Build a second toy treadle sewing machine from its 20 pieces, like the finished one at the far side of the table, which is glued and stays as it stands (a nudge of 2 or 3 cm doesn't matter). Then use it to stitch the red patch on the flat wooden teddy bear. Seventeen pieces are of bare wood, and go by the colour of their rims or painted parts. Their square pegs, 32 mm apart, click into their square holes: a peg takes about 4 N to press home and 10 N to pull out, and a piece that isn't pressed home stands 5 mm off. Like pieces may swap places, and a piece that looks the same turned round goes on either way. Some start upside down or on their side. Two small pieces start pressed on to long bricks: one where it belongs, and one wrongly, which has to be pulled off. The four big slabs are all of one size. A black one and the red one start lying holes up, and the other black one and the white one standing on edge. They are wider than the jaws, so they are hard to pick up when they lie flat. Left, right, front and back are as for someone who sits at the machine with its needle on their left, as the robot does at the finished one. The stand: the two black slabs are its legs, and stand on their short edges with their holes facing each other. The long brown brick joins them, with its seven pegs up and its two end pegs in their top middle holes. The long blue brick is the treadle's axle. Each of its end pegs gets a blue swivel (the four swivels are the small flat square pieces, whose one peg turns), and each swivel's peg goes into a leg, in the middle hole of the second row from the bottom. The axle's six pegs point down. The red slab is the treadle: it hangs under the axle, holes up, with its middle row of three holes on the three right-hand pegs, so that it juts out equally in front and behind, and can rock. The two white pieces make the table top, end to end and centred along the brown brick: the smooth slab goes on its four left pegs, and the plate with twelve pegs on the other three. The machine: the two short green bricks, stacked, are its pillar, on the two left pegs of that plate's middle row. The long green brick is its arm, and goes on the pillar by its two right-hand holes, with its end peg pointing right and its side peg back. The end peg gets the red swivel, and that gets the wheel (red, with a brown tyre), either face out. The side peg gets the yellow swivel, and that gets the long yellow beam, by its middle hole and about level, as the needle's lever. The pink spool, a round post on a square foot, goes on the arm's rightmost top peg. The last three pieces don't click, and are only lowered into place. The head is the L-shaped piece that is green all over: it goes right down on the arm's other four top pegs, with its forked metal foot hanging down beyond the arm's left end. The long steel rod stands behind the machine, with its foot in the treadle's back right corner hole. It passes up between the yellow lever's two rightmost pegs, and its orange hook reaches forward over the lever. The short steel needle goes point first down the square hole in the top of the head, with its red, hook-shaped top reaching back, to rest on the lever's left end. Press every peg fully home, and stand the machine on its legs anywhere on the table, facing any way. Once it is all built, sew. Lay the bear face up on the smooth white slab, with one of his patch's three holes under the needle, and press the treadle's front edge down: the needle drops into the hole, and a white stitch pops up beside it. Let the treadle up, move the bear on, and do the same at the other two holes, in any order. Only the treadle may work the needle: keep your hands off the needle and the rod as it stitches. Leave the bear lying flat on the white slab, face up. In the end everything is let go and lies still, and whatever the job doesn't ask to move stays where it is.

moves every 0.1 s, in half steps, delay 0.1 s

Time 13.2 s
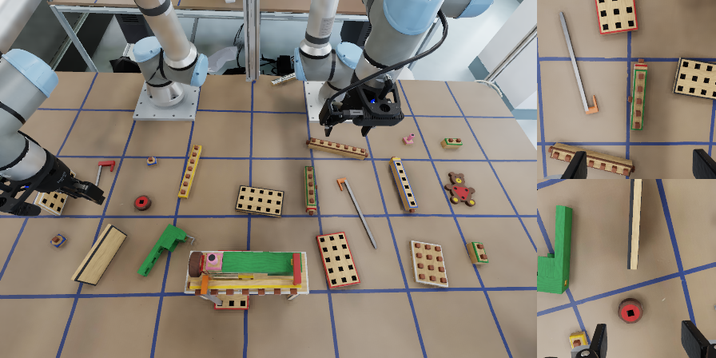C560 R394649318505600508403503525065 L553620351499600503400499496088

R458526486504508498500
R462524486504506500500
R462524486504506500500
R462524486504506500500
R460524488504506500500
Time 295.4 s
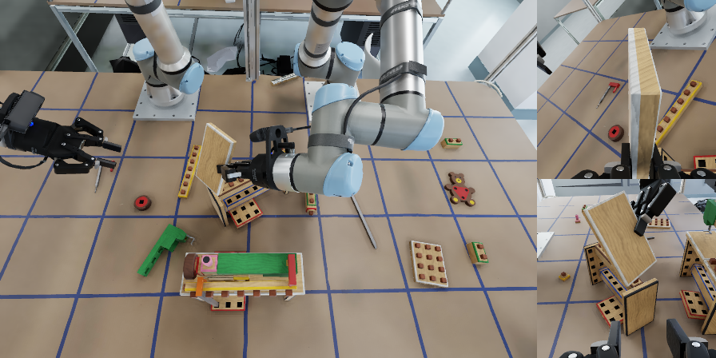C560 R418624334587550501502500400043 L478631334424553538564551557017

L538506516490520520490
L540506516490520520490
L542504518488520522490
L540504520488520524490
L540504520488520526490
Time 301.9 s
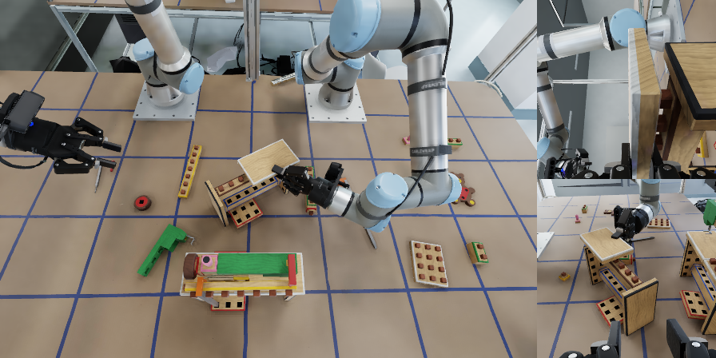C560 R418624334587550501502500400043 L511654347412499547500600500017

R470484498
R484480504502502504500
R498476508502506506500
R506480510502506506500
R518486510502506508500
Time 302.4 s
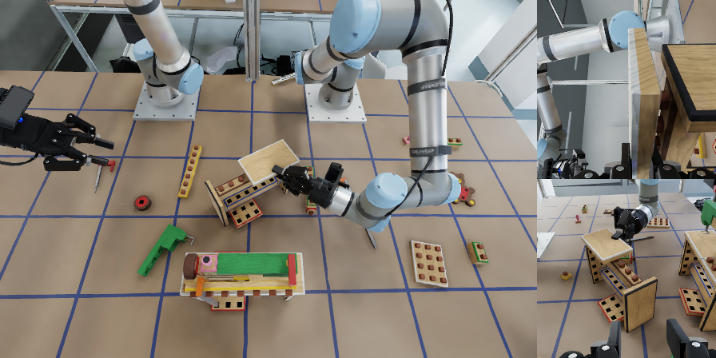C560 R415621334586551501500501400043 L511654347412500547500600500017

R530496510502506508500
R538502510502506508500
R544506508502506508500
R548508508502508508500
R548510508500508508500
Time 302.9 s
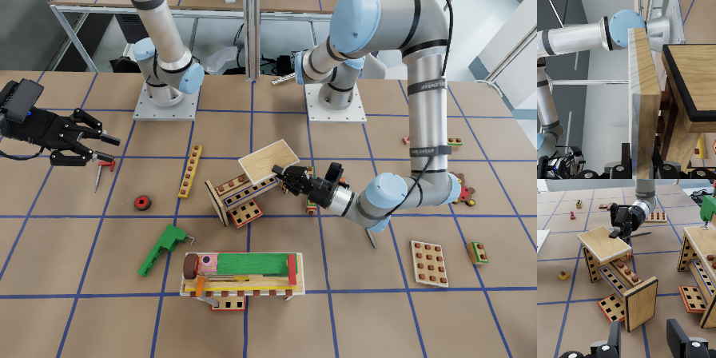C560 R420621335584555499497502400043 L511654347412499547500600501017

R550510508500508508500
R548510508500508506500
R548510508502506506460
R548510508502506506460
R548510508502506508460
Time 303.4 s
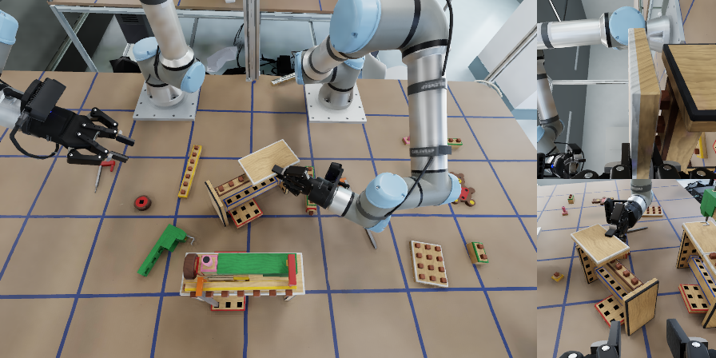C560 R426622336582558496493502400043 L511654347412500547500600501017

R548510508502508508490
R548510508502508508464
R548510508502508508479
R548510508502508508494
R548510508502506508500
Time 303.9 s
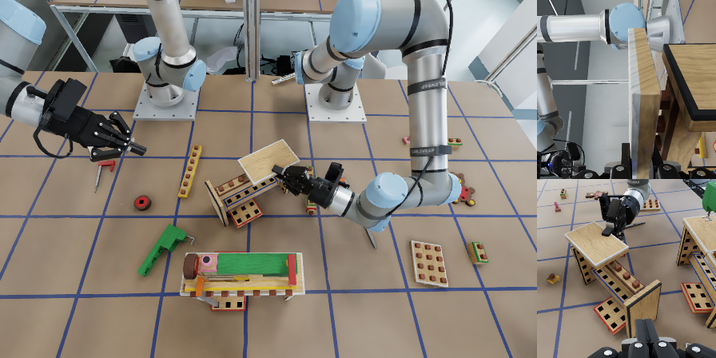C560 R433624338579561494490503401002 L511654347412500547500600500017

R548510508502506508500
R548510508500506508500
R548510508500506508500
R548510508500508508500
R548512508502508508500
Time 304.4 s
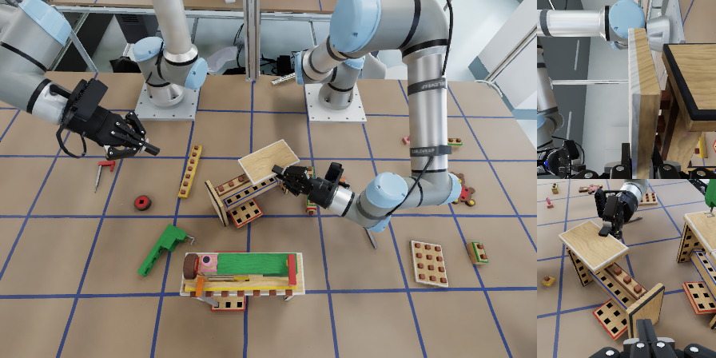C560 R441626339576565491486503401000 L511654347412500547500600500017

R548512508502508508500
R548512508502508508500
R546510508502506508500
R546510510502506508500
R546510510502506508500
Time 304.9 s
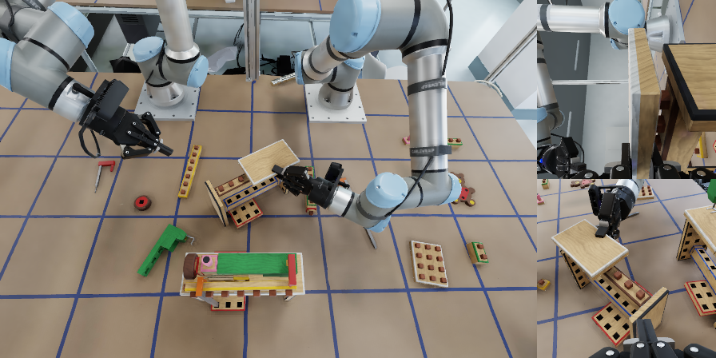C560 R448627340573568489482504402000 L511654347412500547500600500017

R548512510502508508500
R548512508502508508500
R548512508502508508500
R548512508502508508500
R548510508502506508500
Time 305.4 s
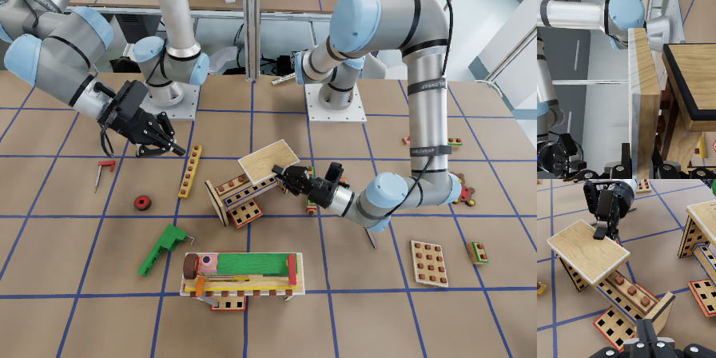C560 R454629341570571487478504403000 L511654347412500547500600500017

R548510508502506508500
R548510508500506508500
R548510510500506508500
R548510510500508508500
R548512510502508508500
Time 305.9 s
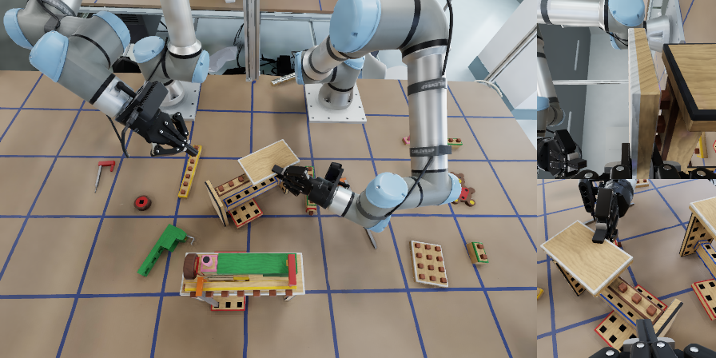C560 R462631342566574485474504403000 L511654347412500547500600500017

R548512510502508508500
R548512508502508508500
R548512508502508508500
R546512508502506508500
R546512508502506508500
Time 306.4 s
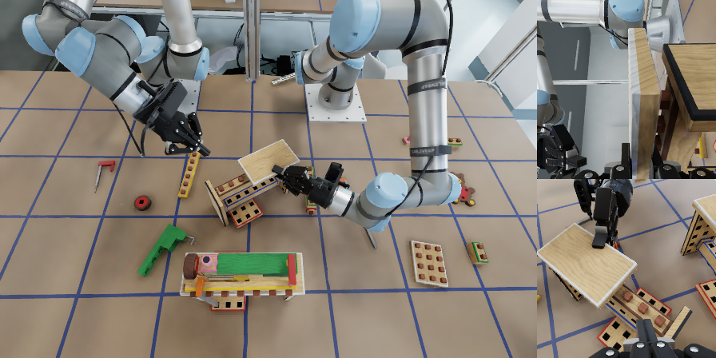C560 R469632343562577483470504405000 L511654347412500547500600500017

R546512508502506508500
R546512508502506508500
R548512508502508508500
R548512508502508508500
R548512508502508508500
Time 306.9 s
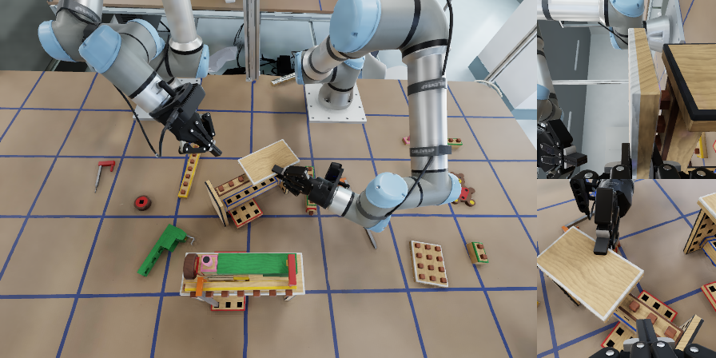C560 R476634344558579482467503406000 L511654347412500547500600500017

R548512508502508508500
R546512508502506508500
R546512508502506508500
R546512508502506508500
R546512508502508508500
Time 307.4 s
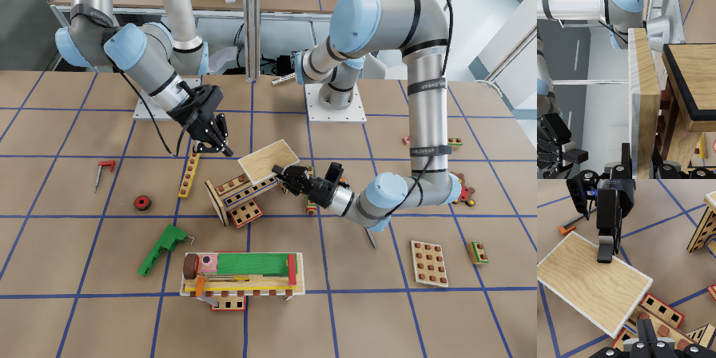C560 R483636345554582481463503407000 L511654347412500547500600500017

R548510508502508508500
R548510506502508508500
R548510506500508508500
R548510506500506508500
R546510506500506506500
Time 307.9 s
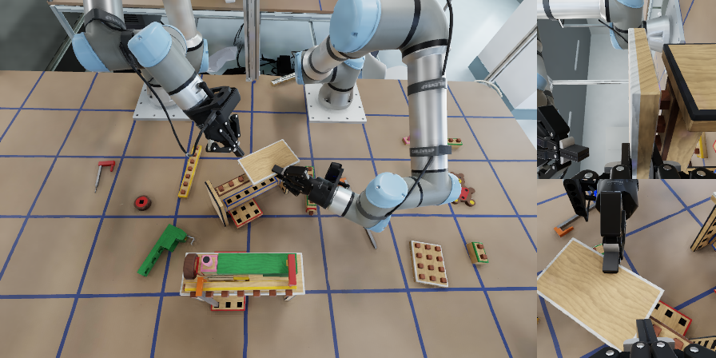C560 R490638346550584480459502409000 L511654347412500547500600500017

R536508506500504506500
R532510506502504504500
R528510504502504504500
R528512504502504504500
R526512504500504504500
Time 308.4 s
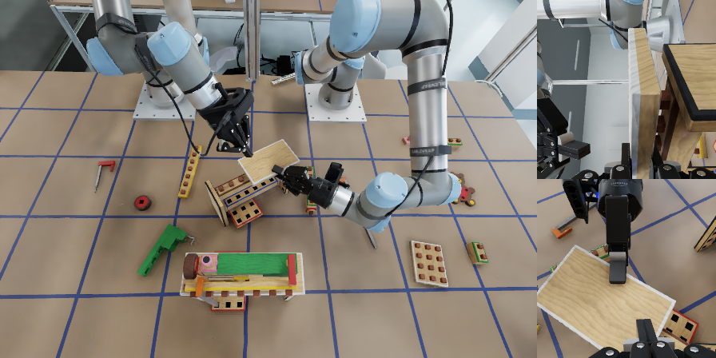C560 R495639347547586479457502410000 L511654347412500547500600500017

R526512504500504504500
R524510504
R522510502500504504500
R520508502
R518508502
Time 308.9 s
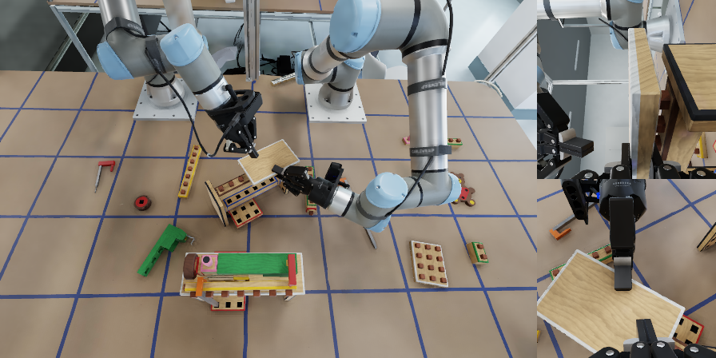C560 R499641348545587478455501411000 L511654347412500547500600500017

R516506502500502502500
R514506502
R514506502500502502500
R512504502
R512504502
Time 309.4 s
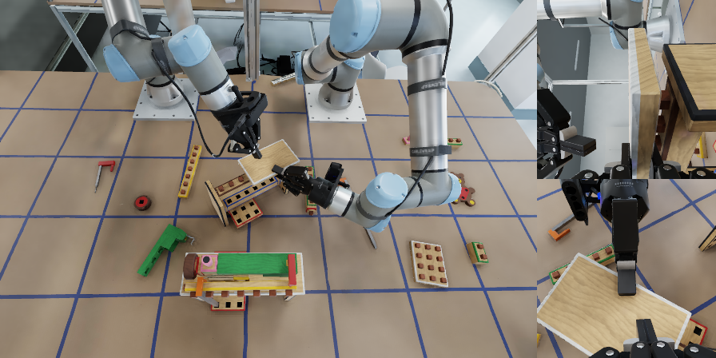C560 R501642348544587478454501411000 L511654347412500547500600500017

R510504500500502502500
R510504500
R508504500
R508504500
R508504502500502502500
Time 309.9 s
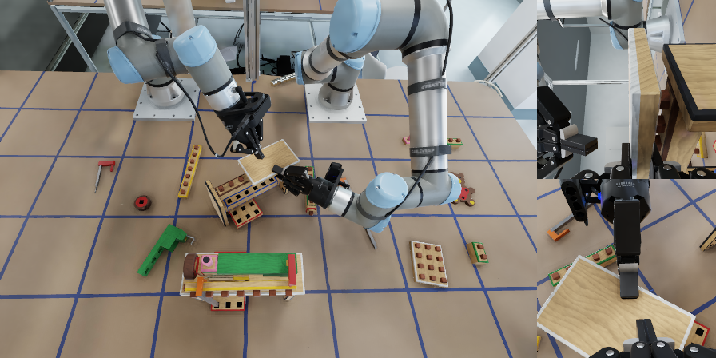C560 R502642348543588478453500412000 L511654347412500547500600500017

R508502502
R508502502
R510502500
R510504500
R510504500
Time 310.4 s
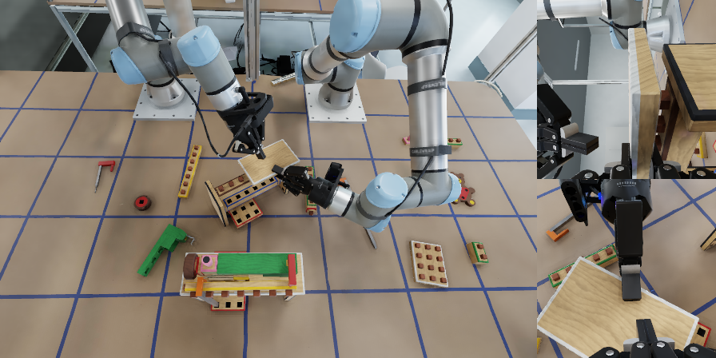C560 R503643349542588478453500412000 L511654347412500547500600500017

R506502500
R504502500
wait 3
L500502500
L500504500
L500504500
L500506500
L500508500
L500508500
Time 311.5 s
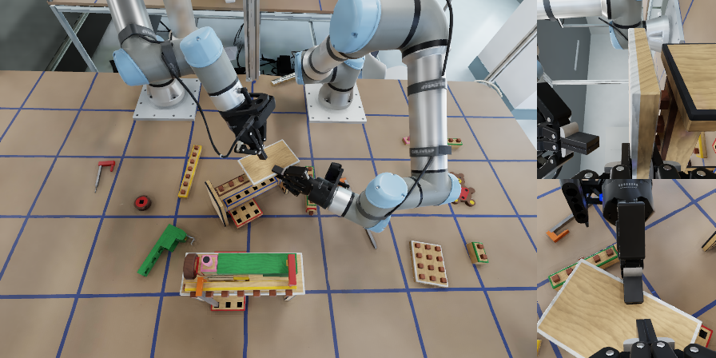C560 R504643349542588478453500412000 L511654347412500547500600500017

L500508500
L500508500
L500506500
L500506500
L500506500
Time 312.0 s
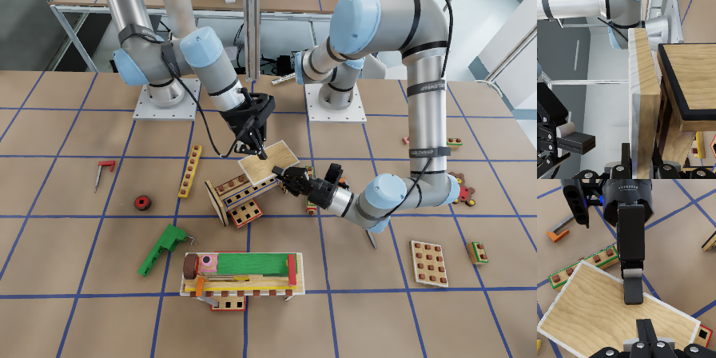C560 R504643349542588478453500412000 L511655347412500547500600500017

L500506500
L500508500
L500508500
L500508500
L500506500
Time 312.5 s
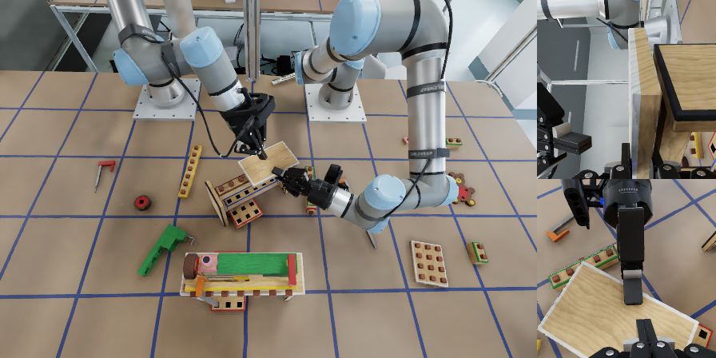C560 R504643349542588478453500412000 L511656347412500547500600500017

hold
hold
hold
hold
L500498500500500500514
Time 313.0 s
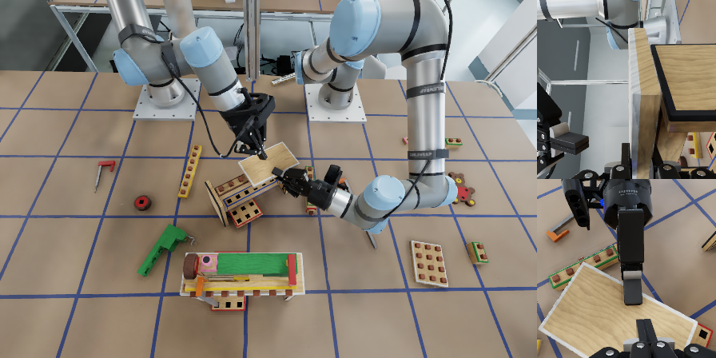C560 R504643349542588478453500412000 L511657347412500547500600500017

L500498500500500500514
L500498500500500500514
L500498500500500500514
L500498500500500500509
hold
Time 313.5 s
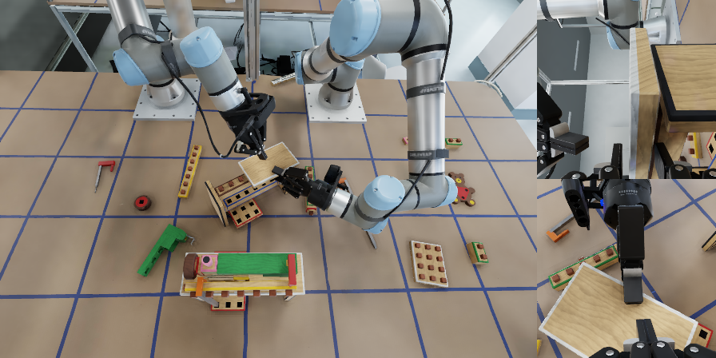C560 R504643349542588478453500412000 L511657347412500547500600500031

hold
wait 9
R500506500 L508500496
R500512500 L516500492
R500518500 L520502490
R500522502 L524502488
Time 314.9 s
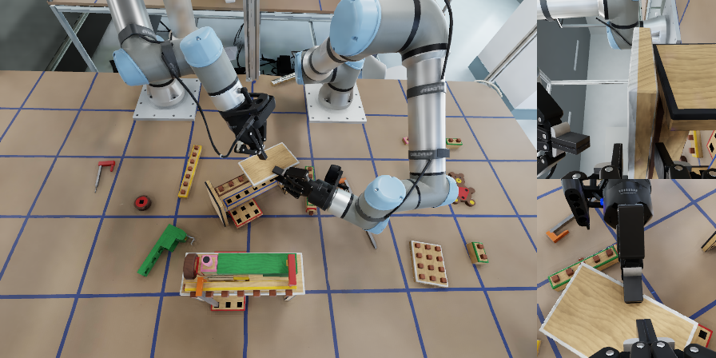C560 R504644348542588477453500412000 L512656346412500547500600500030

R500526502 L524504488
R500524502 L524504488
R500522500 L522504490
R502522500 L520504490
R502520500 L518504492
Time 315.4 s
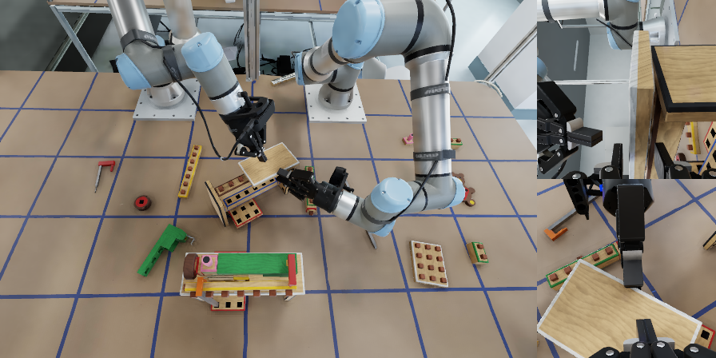C560 R504647348542588477453500412000 L515656345412500547500600500030

R500520500 L516504492
R500518502 L516504494
R500516502 L514504494
R500514502 L512504494
R500514502 L510504496
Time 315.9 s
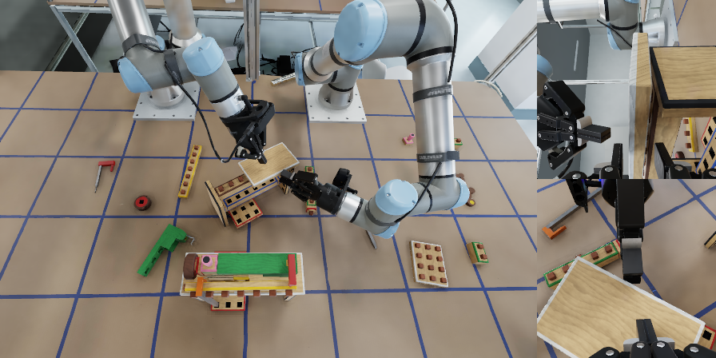C560 R504648348542588477453500412000 L517656344412500547500600500030

R500512502 L510504496
R500512502 L510504496
R500512502 L510504496
R500512502 L510504496
R500512502 L508504498
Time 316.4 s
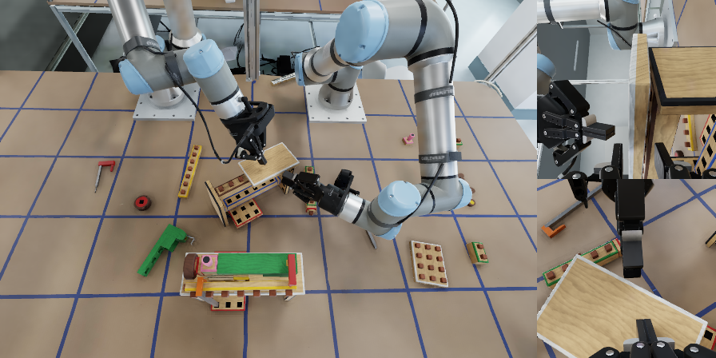C560 R504650348542588477453500412000 L518656343412500547500600500030

R502512500 L508504498
R502510500 L508504498
R502510500 L508504496
R500510502 L508504496
R500512502 L510504496
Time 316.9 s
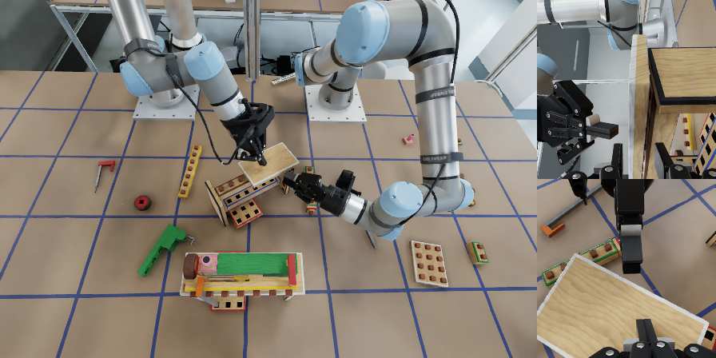C560 R504651348542588477453500412000 L519656342412500547500600500030

R500512502 L510504496
R500510502 L508504498
R500508502 L506504500
R500506502 L504504500
R500506502 L502504500
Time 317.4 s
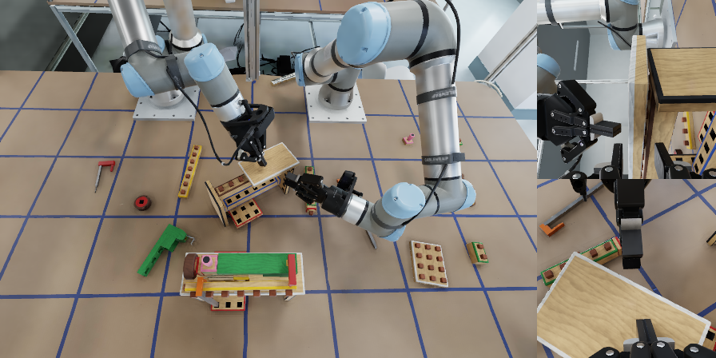C560 R504652348542588477453500412000 L520656342412500547500600500030

R500504502 L502504500
hold
hold
hold
R502504500
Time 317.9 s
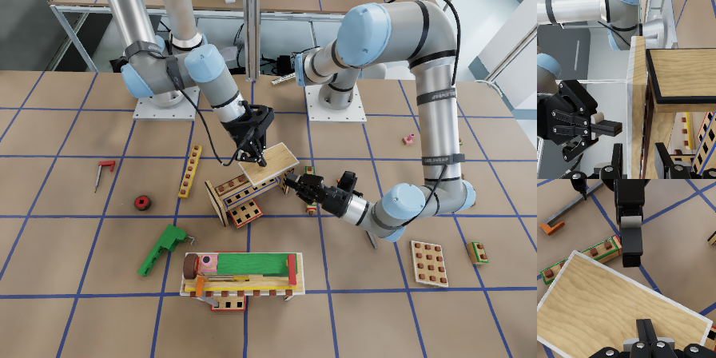C560 R504652349542588478453500412000 L521657342412500547500600500030

R502508500
R502510500
R500508500
R500508500
R500506500
R500506500
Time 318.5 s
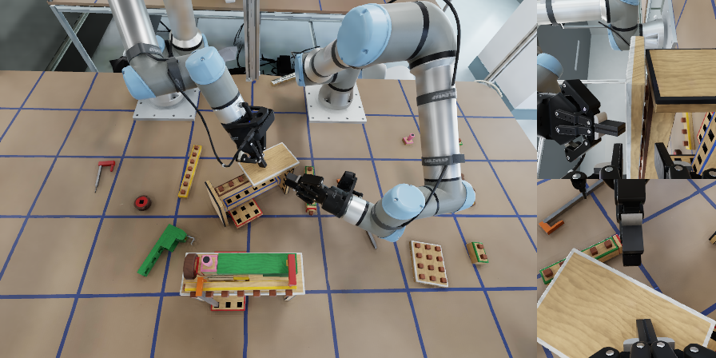C560 R504654349542588478453500412000 L521657342412499547500600500030

R500506500
R500506500
R500506500
R500506500
R500506500
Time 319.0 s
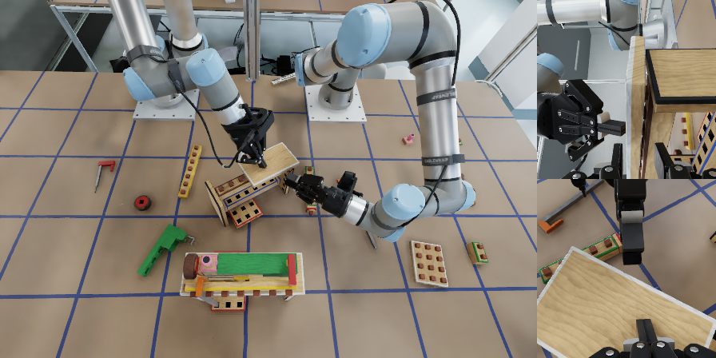C560 R504655349542588478453500412000 L521657342412499547500600500030

R500506500
R500506500
R500508500
R500508500
R500508502
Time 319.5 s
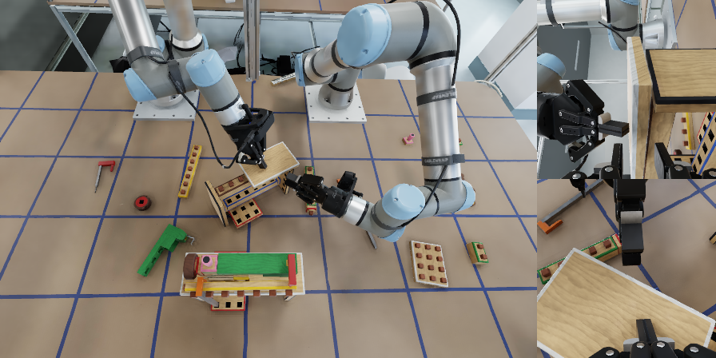C560 R504655348542588477453500412000 L521657342412499547500600500030

R498508502
R498510502
R498510502
R500500500
R500500500
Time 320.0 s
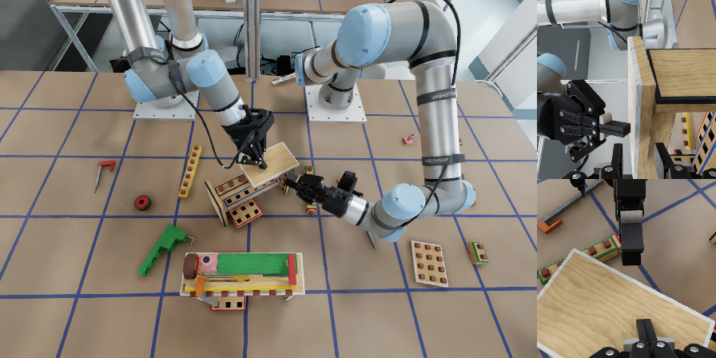C560 R504655348542588477453500412000 L521657342412500547500600500030

hold
hold
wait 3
R500496502
R498492502
R498488502
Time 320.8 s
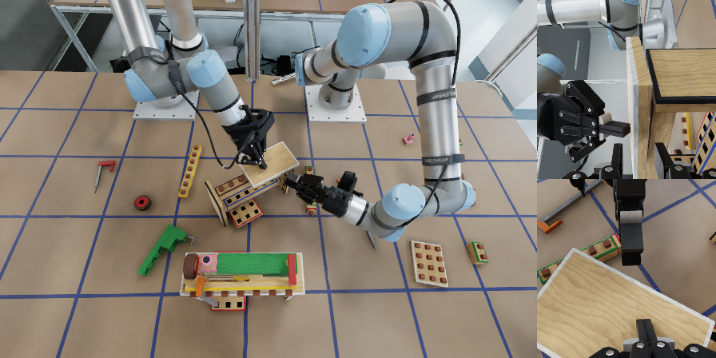C560 R504655348542588477453500412000 L521657342412500547500600500030

R498484502
R498486502
R498488500
R500490498
R500492498
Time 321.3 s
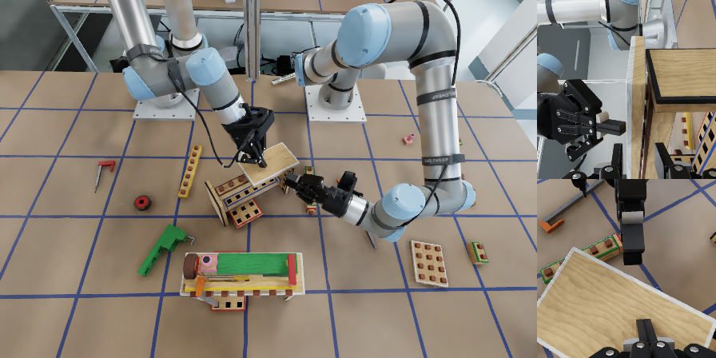C560 R504654349542588478453500412000 L521657342412500547500600500030

R500494498
R500494498
R500494498
R500496498
hold
hold
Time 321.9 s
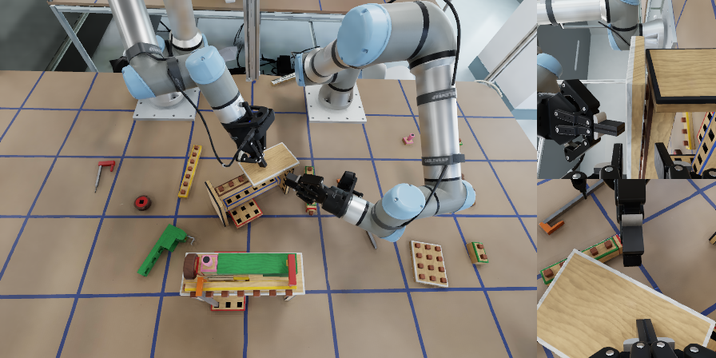C560 R504653349542588478453500412000 L521657342412500547500600500030

R498502500502502502500
R498506500
R500506502
R500508502
R502510502
R502510502
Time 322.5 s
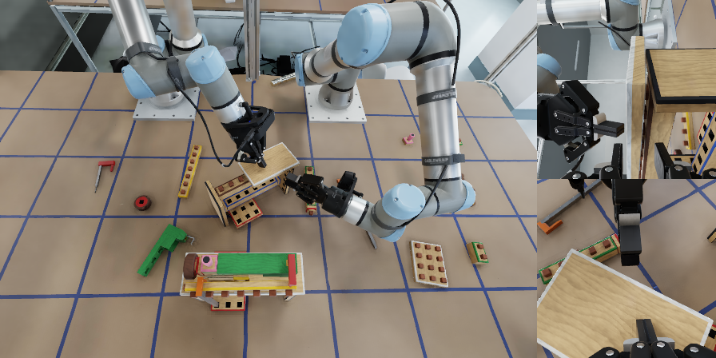C560 R504653348541588478452500412000 L521657342412500547500600500030

R502510502
R502510502
R502512502
R500512502
R500512502
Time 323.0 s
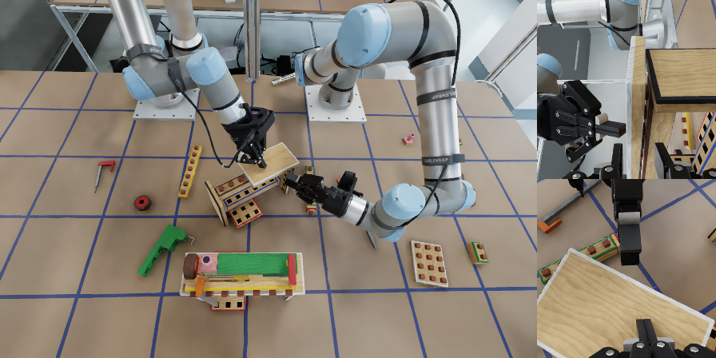C560 R504654348541588478452500412000 L521657342412500547500600500030

R500512502
R500512502
R502510502
R502510502
R500510504
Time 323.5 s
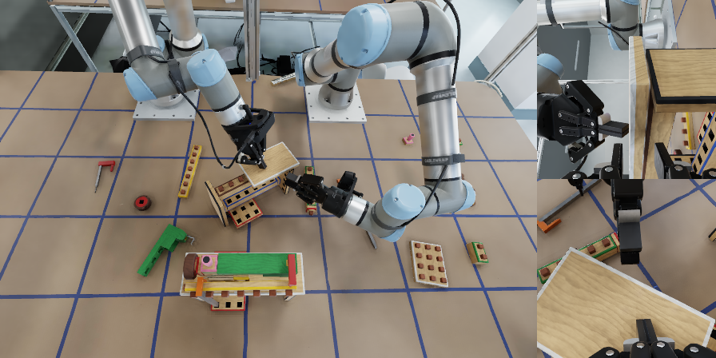C560 R504655348541588477452500412000 L521657342412500547500600500030

R500512504
R500512504
R500512504
R500514504
R500514504
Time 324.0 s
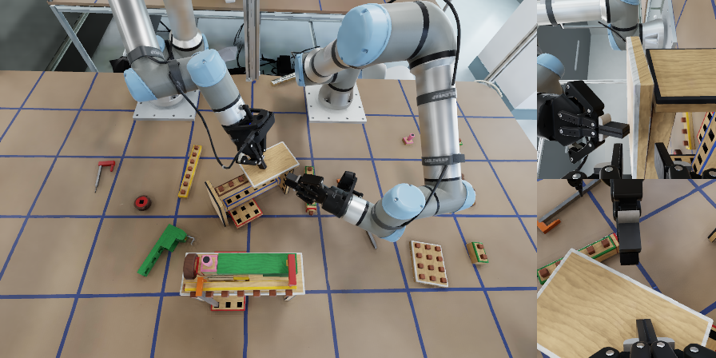C560 R504655348541588477452500412000 L521657342412500547500600500030

R500514504
R500516506
R500516506
R500500500500500500500
hold
hold
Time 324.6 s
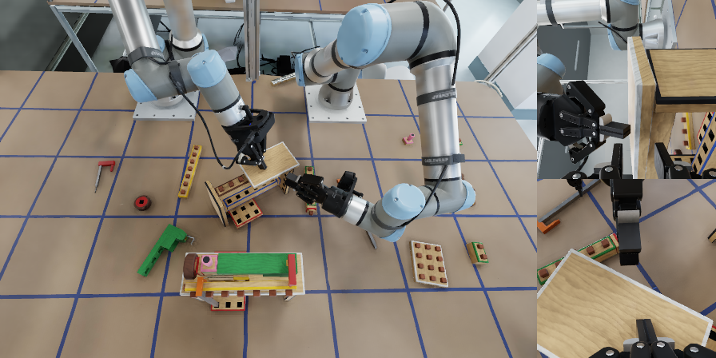C560 R504655348541588477452499412000 L521657342412500547500600500030

hold
hold
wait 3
R500500504
R500496504
R500492506502498500500
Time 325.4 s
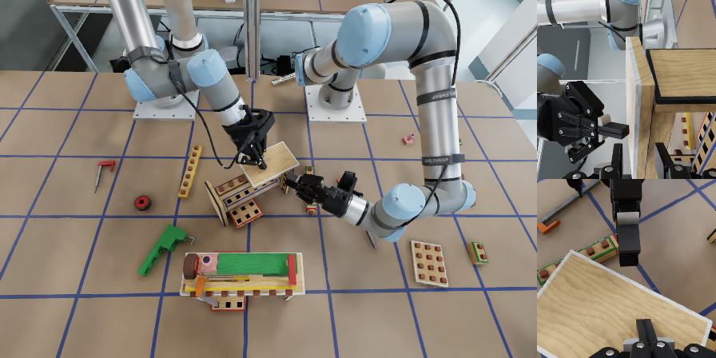C560 R504655348541588477452499412000 L521657342412500547500600500030

R500488508
R500490506
R502492504
R502496502
hold
